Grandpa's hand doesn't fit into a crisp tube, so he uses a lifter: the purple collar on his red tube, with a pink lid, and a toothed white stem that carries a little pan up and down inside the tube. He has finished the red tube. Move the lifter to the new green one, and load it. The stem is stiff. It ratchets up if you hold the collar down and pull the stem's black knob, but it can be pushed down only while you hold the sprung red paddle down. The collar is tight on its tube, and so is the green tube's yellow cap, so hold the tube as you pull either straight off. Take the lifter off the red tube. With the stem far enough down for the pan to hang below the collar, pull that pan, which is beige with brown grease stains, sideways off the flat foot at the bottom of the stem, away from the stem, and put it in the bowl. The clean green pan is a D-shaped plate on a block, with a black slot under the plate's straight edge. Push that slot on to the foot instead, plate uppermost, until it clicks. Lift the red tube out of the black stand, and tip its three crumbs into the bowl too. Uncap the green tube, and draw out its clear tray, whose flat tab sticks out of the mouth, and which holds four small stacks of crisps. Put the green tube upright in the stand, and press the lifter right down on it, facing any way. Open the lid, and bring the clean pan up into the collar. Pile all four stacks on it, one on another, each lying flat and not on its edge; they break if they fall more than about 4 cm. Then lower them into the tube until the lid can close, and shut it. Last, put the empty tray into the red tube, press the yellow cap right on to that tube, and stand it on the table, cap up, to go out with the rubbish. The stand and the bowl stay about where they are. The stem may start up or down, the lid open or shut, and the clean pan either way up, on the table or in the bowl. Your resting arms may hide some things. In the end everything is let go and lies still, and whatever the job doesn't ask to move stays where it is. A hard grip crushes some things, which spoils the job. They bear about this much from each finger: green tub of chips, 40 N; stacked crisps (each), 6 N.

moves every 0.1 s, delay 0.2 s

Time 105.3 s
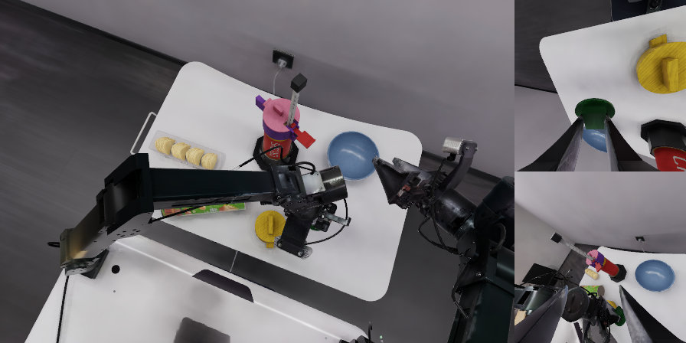C573 R559652303444533576570567523074 L538707284536593496417534545029

L512527497517511510490
L512526497517511510490
L507526498513508508490
L502527499509506507490
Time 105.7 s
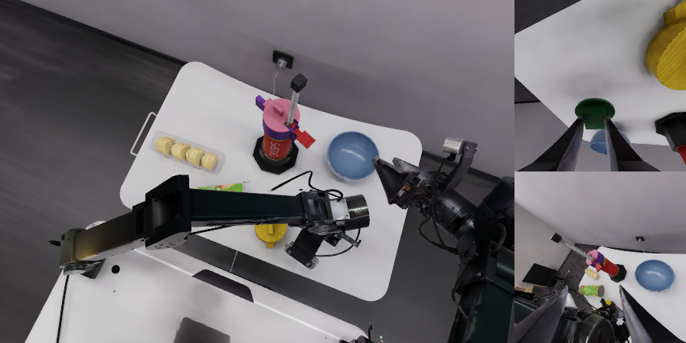C573 R559652303444533576570567523074 L544717282526596512422514561029

L500524501504503504490
L499520501502501502490
L500510500
L500504500
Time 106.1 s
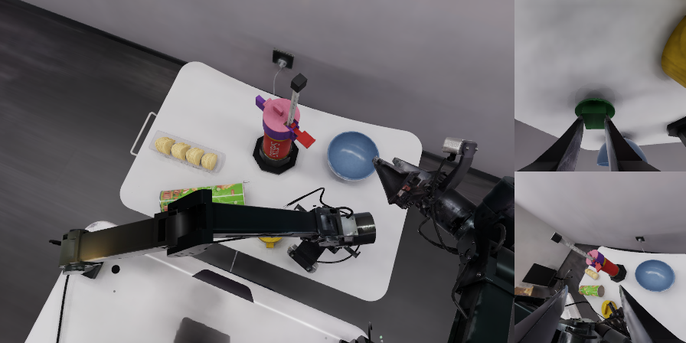C573 R559652303444533576570567523074 L545727282521596519426503567029

L500501501501500500521
L499501500501500501521
L499501500501500501514
L498501500
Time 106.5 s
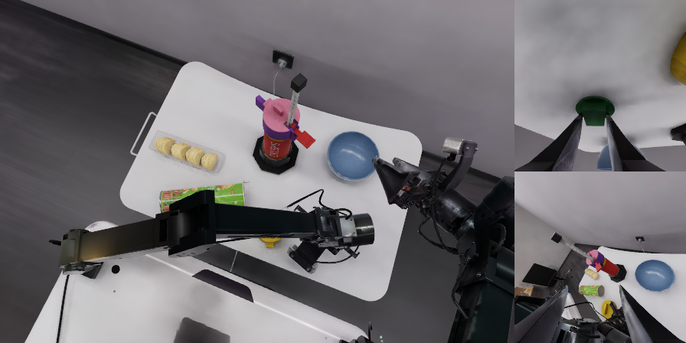C573 R559652303444533576570567523074 L546729282521596520426503567040

L497501500
L498501499
L498500500
L498500500
L498500499
L498500500
L498501500
L496491497
L494483496
L494478495
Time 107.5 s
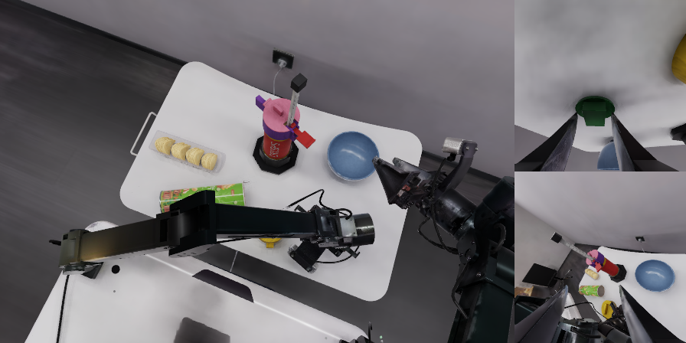C573 R559652303444533576570567523074 L546729282521596520426502567048

L497483497
L496487498
L496487498
L496486498
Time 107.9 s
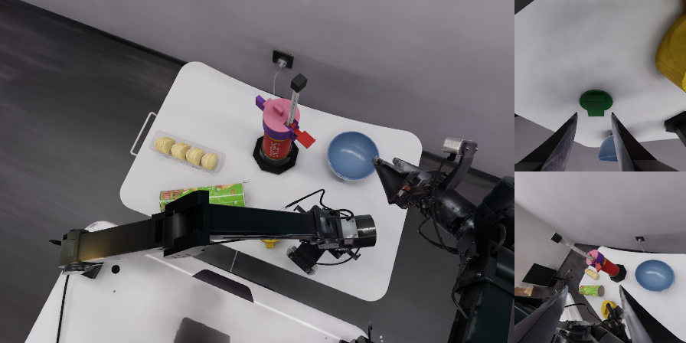C573 R559652303444533576570567523074 L545724280521596520426502568048

L497487497
L497488498
L496488498
L497487498
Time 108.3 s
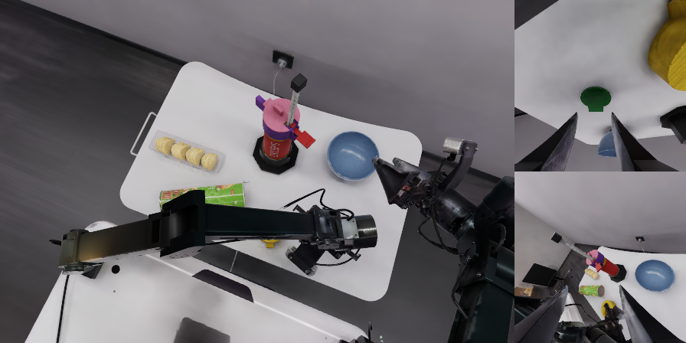C573 R559652303444533576570567523074 L544721280520596520426502568048

L498489498
L498493499
L498494499
L499495500
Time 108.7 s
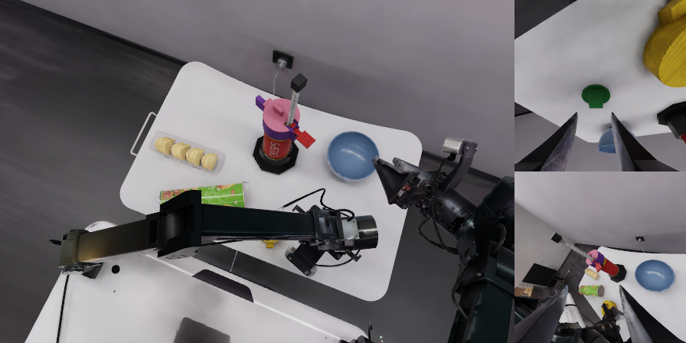C573 R559652303444533576570567523074 L543719279520596520426502568048

L499495500
L499495500
L498495500
L499495500
L499496500
L498496500
L498496500
L499496500
L499495500
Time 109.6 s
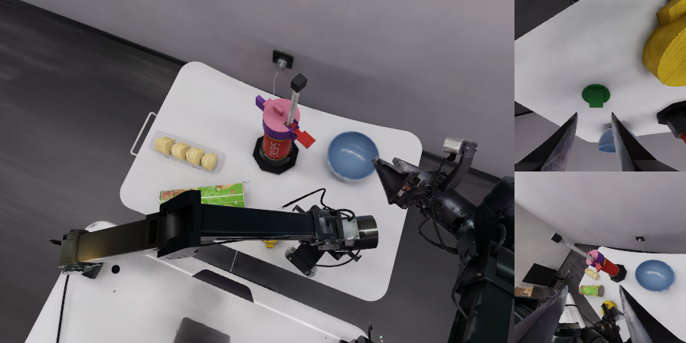C573 R559652303444533576570567523074 L543719279520596520426502568048

L499495500
R497502506503499496483 L491484495497496499493
R494504512506497493483 L482473490494492497493
R494507516507497490490 L479465486491489496500
R497507512505499492500 L488475488493492496500
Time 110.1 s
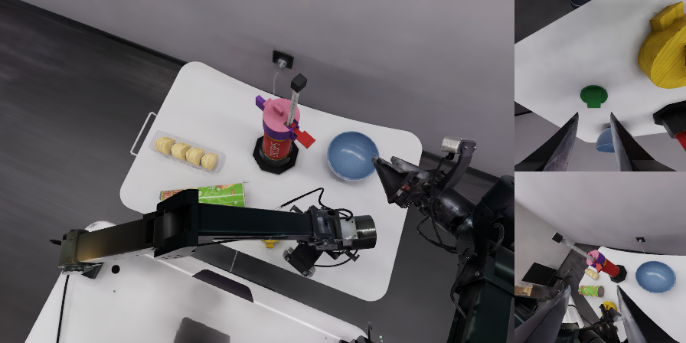C573 R558652304443532575571566526062 L541716279520596519424502565044

R495506513505498491482 L486477489493492497500
R491505517507497490482 L481475488492490498500
R489505520508497489491 L479466486490488496500
R494502514506499492500 L486477490493492497500
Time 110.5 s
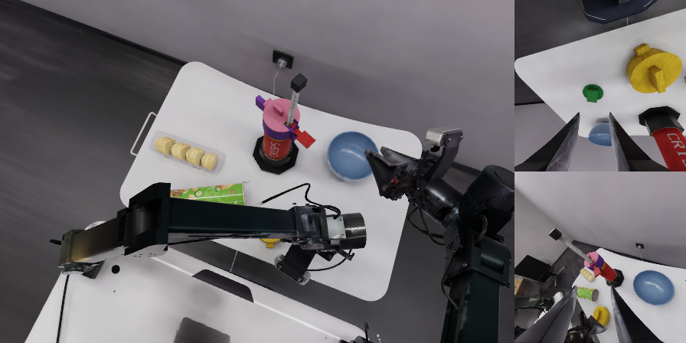C573 R555653309442532575575557534044 L535706275522597513418511556042

R492504513505499491487 L486478492493492498493
R488505517506498489487 L482474492491490498493
R485504519508497489493 L480467492490489497500
R484505519509497488485 L481466494489488496500
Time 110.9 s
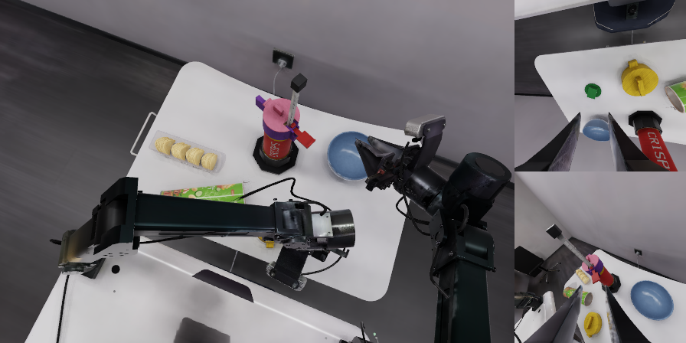C573 R550653314442532575579546541030 L530697272525596508413519545037

R482506518510496487486 L480468496489488497500
R484508516508497488493 L482470496490489497500
R483513514508497488486 L483468497489488497492
R481518513509497487487 L483467499488487497492
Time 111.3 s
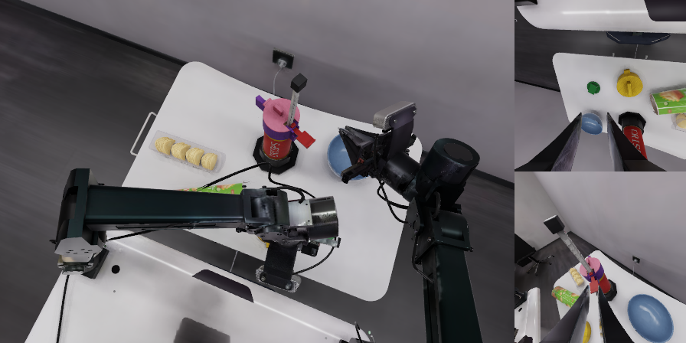C573 R543655321441533574581531550013 L524684270531595501409529529035

R483517511508497489500 L485472500489489497500
R485521507509497489500 L486472501489490496500
R484528504509496489500 L486471501488489496500
R485528503508496490500 L487472502489489497500
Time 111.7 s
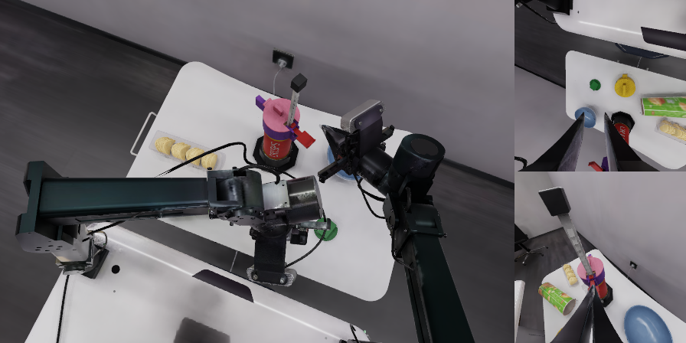C573 R535660324441533573580515558000 L519672271537593494408537512028

R492520504506499493500 L488470503488489496492
R498516504504501496500 L488467506487488495492
R501512503502501498500 L491473504489490496500
R502512502 L492473506489490496500
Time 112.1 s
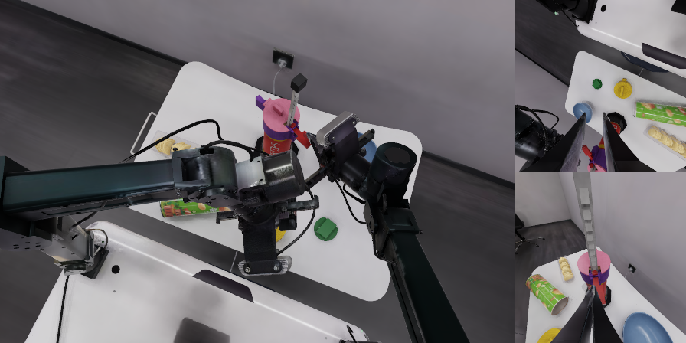C573 R530669324440534573578504563000 L515661273543589488410543494023

R502512502 L491470508486488496500
R501510502 L492475507489491496500
R501509502 L494475508489490495495
R501510501 L495473511486489495495
